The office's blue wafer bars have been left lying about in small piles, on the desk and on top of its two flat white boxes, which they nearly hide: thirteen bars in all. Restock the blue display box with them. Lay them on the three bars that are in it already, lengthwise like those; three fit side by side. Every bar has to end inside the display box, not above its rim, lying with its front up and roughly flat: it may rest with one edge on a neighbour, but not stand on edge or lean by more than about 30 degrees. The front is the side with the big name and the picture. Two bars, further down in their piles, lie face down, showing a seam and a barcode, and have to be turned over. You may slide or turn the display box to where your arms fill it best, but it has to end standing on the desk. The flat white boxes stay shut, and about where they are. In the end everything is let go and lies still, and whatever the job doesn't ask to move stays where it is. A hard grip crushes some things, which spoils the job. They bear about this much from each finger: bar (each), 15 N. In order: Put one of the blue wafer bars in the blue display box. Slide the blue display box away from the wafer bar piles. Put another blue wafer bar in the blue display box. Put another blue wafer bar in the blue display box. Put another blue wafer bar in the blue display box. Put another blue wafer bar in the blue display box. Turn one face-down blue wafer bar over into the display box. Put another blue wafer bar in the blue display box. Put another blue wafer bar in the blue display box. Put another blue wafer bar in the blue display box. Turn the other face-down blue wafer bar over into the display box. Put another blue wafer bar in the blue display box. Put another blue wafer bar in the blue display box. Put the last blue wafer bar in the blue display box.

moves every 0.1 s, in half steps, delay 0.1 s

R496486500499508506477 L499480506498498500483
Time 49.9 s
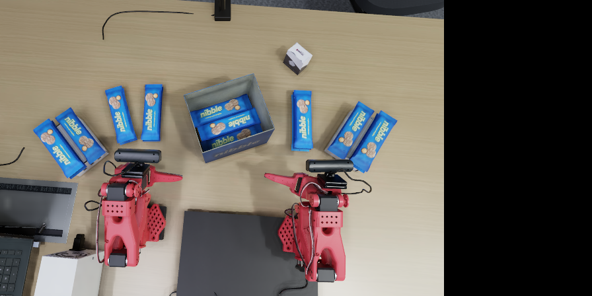C575 R548664274502593537597507479116 L455662282501589546401496511116

R491466507503516510477 L495462513496492498483
R487450513504524516461 L497448528496492498471
R486444518502532518474 L496446537492492499480
R482444522500532520462 L493452551492492499471
R482446524500532518474 L492460561492492499480
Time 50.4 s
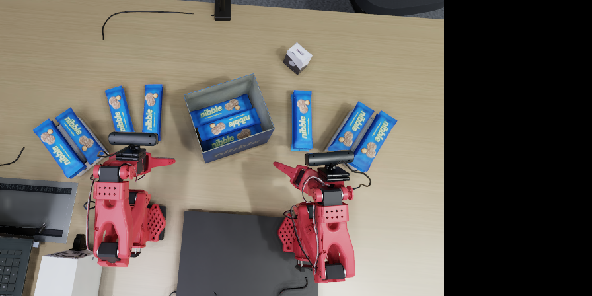C575 R545656275498594534590516460069 L455652288500592538401496509081

R489464515503518510484 L496476541498494498488
R488468517503518510473 L494488545498494498481
R481460526498528516476 L492494563494492499483
R486468520501520510485 L492496545496492498488
R484472522501520512500 L492506545496492498500
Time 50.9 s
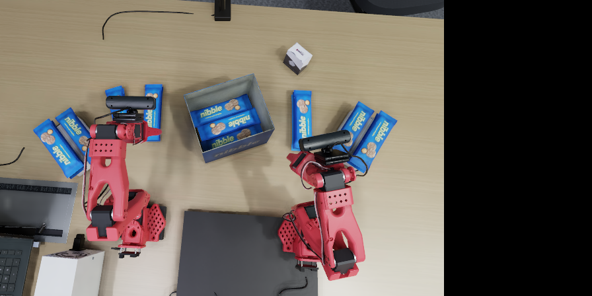C575 R541647280495595531577524441028 L455648301500595532400497507051

R477466528498530516500 L490516561494492499500
R482472522501520510500 L490512545496492498500
R474476525499520512500 L490520539498492498500
R461474534494530517500 L489536547496492498500
R445476536494530517500 L488540543494494499500
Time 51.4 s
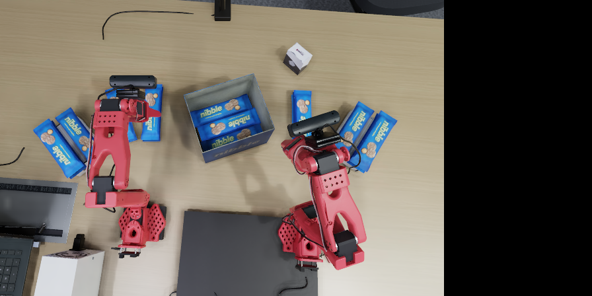C575 R535642285492596528560527425026 L454653312500596527400498504049

R437482534494530517500 L490536537498494498500
R458488522497518510500 L492522523500494498500
R461496512499512508500 L493514511498494498500
R453502509495514509500 L491510511
R453502509495510507500 L493512511
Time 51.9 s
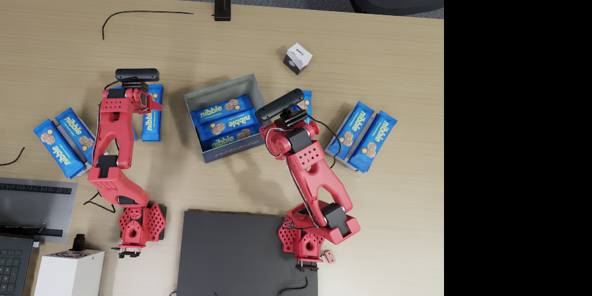C575 R522640291488597522542525413026 L453660318500597524400499503049

R463498512501510508500 L493508509
R473498507501508506500 L495506507
R476498504501506506500 L495506507
R478498504501506506500 L493508507
R480498504500506504500 L495508507
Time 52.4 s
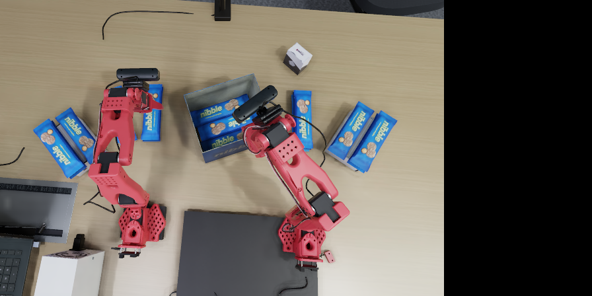C575 R515642291487597519537522410026 L453662319500597524400499503049

R482498506503504506500 L494506505
R482498504503504506500 L494506505
R482498504500506504500 L494506505
R484498504500506504500 L494506505498494498500
R490496505503504506500 L494504505
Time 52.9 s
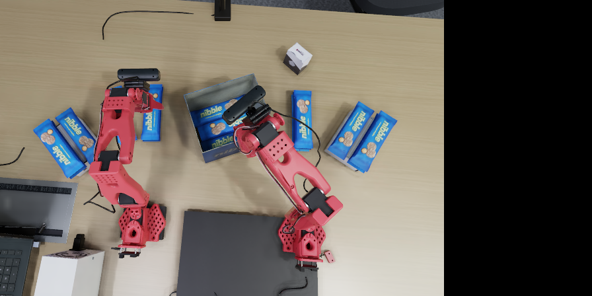C575 R511643291487598517534521408026 L453663320500597524400499503049

R494494505 L494502503
R496494504 L494502503
R496494504 L494500503
R496494504 L494502501
R496494504 L496502500
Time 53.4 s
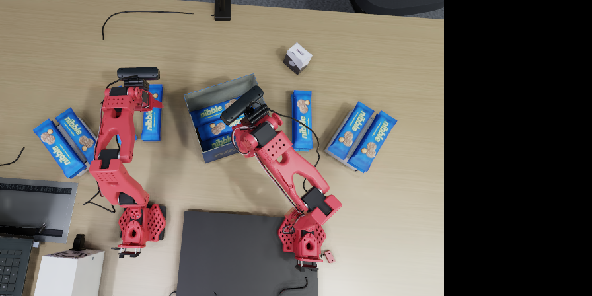C575 R510643291486598517533521408026 L452663321499597525400499501049

R498496504
hold
hold
hold
R500514500493500495500 L502512498498502500500
R502530502487502489500 L503526494
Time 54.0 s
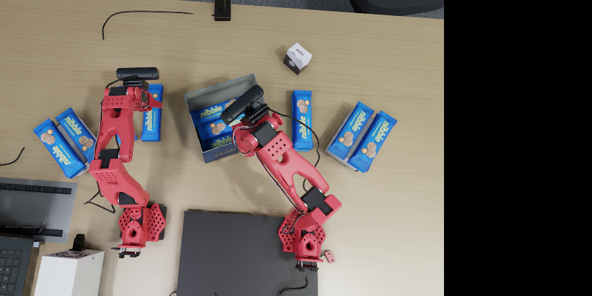C575 R510643292486597518533521408026 L452664321499597524400499500049

R500540502485502487500 L503532494
R498544502485502487500 L503530494
R502546500487502487500 L504524496
R502546500489500489500 L502520496496502500500
R503528506493500495494 L508512495496504500494
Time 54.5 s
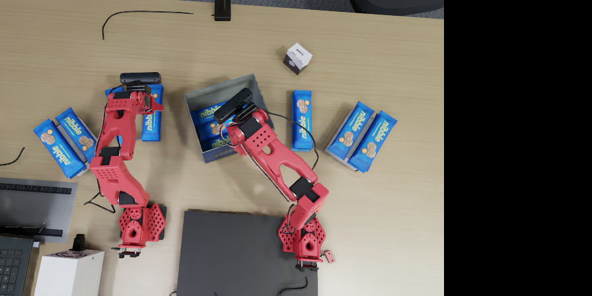C575 R510653292497600506533506406026 L452669321499597525400499500049

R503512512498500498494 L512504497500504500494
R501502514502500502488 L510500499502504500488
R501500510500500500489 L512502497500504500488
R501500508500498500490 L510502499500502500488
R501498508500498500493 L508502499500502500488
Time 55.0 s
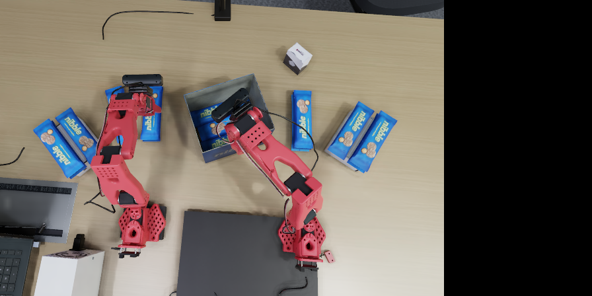C575 R509656294499600503533504406012 L452671321499597524400499500036

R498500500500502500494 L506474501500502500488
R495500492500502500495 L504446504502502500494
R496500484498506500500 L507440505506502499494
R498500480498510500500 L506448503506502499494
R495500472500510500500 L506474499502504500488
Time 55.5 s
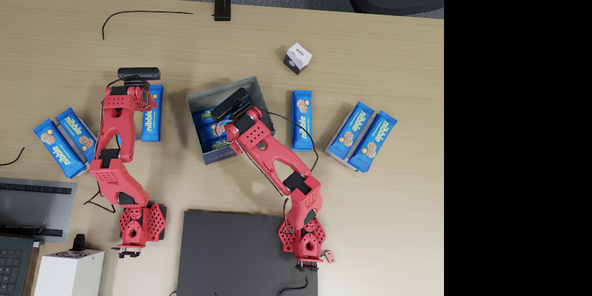C575 R509656293499600503528503404002 L452662320500597523400500500030

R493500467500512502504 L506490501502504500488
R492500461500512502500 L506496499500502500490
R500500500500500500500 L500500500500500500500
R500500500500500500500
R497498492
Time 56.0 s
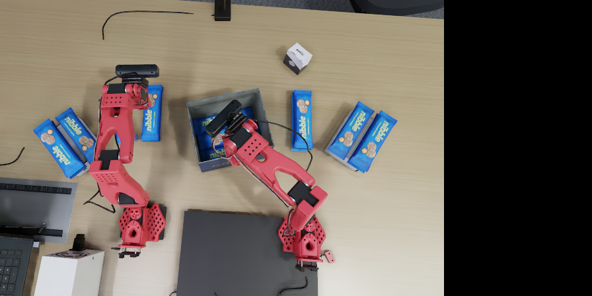C575 R507656287499600502521502402002 L452660320500597523400500500017

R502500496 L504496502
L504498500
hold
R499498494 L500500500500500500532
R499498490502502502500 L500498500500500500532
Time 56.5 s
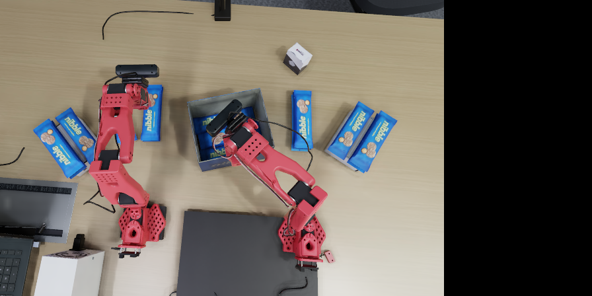C575 R508656287499600502519502402002 L452660320500597523400500500021

R496500484500506502500 L498514498500504502522
R494500479500508502500 L496530496500506502506
R491500469500508502500 L497536494
R490498463500510502500 L499534494
R490498457500510502500 L499530494
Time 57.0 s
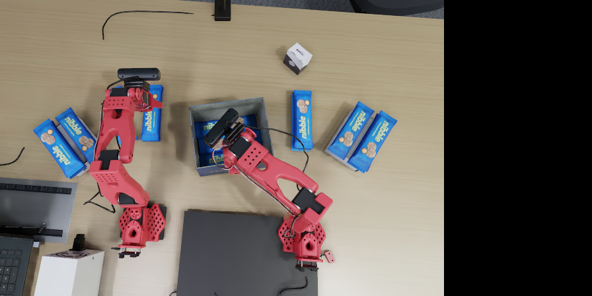C575 R507656281499600502511502401002 L452664321499597526400499501048

R492500457500510502500 L499530494
R489500455500510502500 L500524496
R489500451498510502500 L499522494
R489500451498506502500 L500514496496502500494
R489500455498506502500 L504508496496500500494
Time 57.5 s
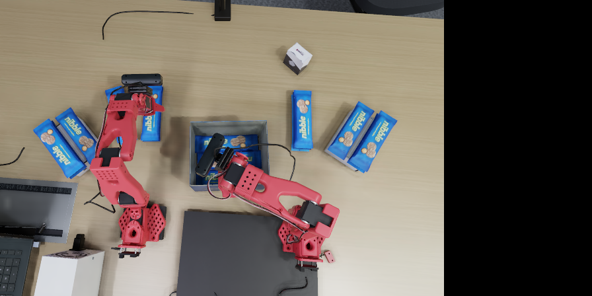C575 R504656269498600502500502400002 L452669321499597526400499501047

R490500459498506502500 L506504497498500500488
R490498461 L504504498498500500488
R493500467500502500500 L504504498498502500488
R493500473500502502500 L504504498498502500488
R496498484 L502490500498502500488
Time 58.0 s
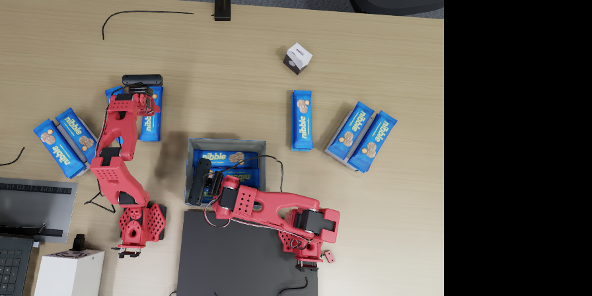C575 R501656260498600501495501400002 L453670321500597525400499501031

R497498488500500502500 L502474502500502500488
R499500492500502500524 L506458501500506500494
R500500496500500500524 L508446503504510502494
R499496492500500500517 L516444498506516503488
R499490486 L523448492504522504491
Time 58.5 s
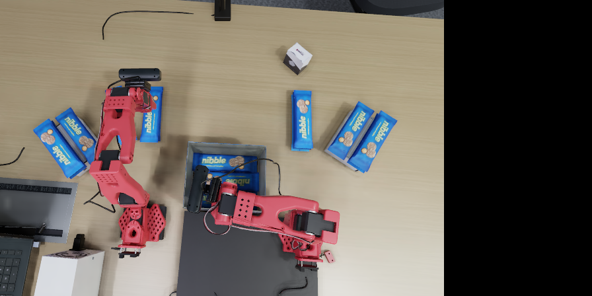C575 R501656257498600501494501400023 L453662320500597524400499503024

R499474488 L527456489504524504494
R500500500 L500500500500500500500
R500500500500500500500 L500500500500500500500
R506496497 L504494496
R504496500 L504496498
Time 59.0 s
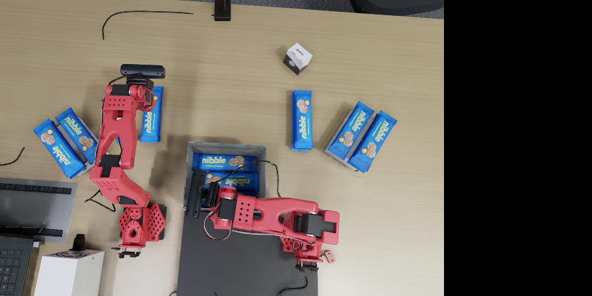C575 R501655256498600501494501400025 L456656319501597526401498512017

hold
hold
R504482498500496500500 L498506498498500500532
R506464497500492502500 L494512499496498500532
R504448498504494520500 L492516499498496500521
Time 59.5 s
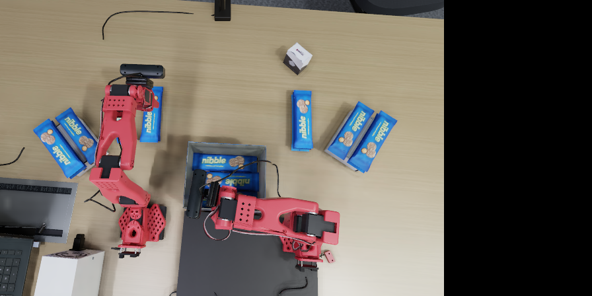C575 R502652255499600501495501400025 L456656319501597526401498512035

R504440498506496536500 L490518501498494500505
R505452512505506532500 L486526499496492498500
R505468528504514520500 L482530500496490500500
R510470541506522518500 L479536496494490499500
R517464547508528523500 L479540496494490499500
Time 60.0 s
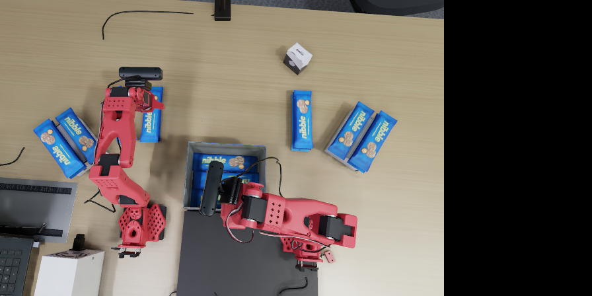C575 R502640258476597507489504401025 L454660319500597526400498509047

R523472550508530517500 L487538495494492499500
R526480554505532512500 L493532495
R528492555502536504500 L496530496
R530498553500536500500 L498530496498500500500
R533498553500534500500 L495526494
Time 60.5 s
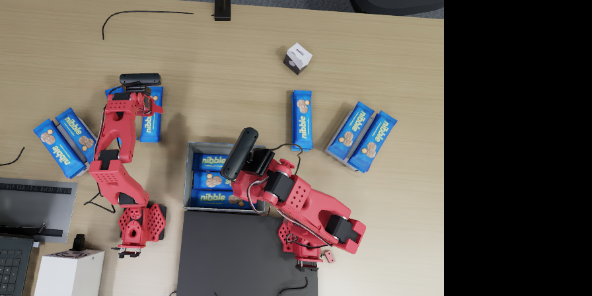C575 R508635272469593520459506409025 L452668320499597525400498505047

R537500553502536500500 L497520494
R541500548500536500500 L502514496496498500494
R543500546500536500500 L504508498498500500494
R545502546500538500507 L506504497498500500488
R547502544498538500507 L504502498500498500488
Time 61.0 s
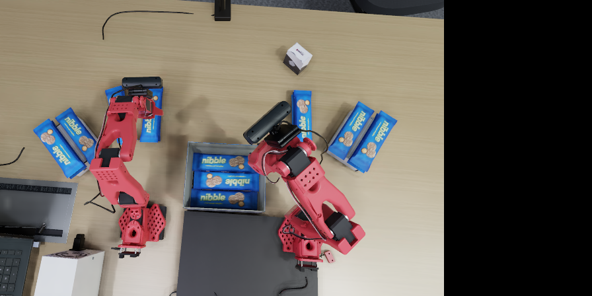C575 R518635285477593529431506428026 L452671319499597524400498505042

R547506544498538500510 L504504498498500500488
R545510544498538500507 L504506498498500500488
R543516548496538500510 L502502498498500500494
R543520550496536500507 L502502498498500500494
R543526548494536501510 L502502500500500500494
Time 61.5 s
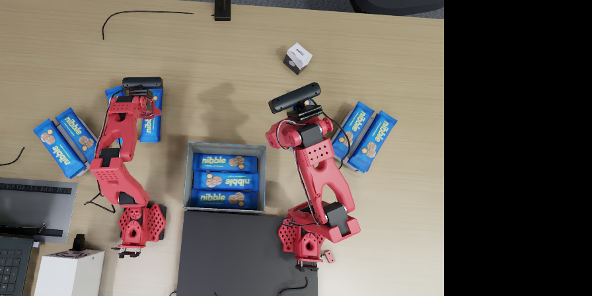C575 R530638297489594531411504455040 L452671319499597524400498504035

R543530548492536501508 L502502500500500500504
R527518531496522500505 L502502498
R529522527500520502500
R540534534498526502500
R535534527492522501500
